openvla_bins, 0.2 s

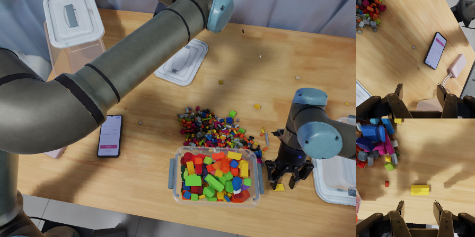R 334 213 730, 1 86 51, 100 -1 0, 52. L -104 -183 762, -44 63 64, -74 15 -65, 60. Camera 804, 0 -41 -91

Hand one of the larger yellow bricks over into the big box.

128 128 128 128 128 128 152 131 129 127 128 130 125 177
